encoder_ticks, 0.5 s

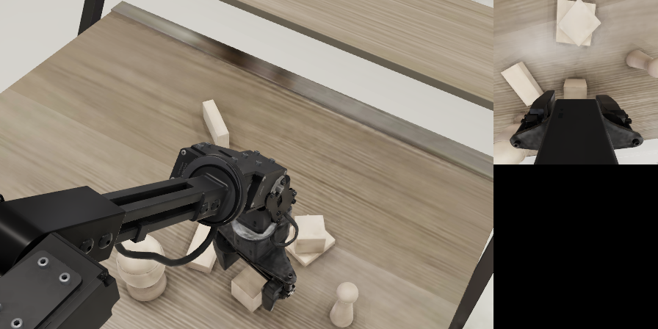R joints -2 3 37 0 51 8, 252 -5 45, -1 1 -100, -18 -98 -1, 51. Camera -3 -168 601, 52 34 -78, 55 -83 0
2025,2079,2465,2050,2626,2142,51

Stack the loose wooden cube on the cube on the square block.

2027,2111,2484,2055,2576,2142,52
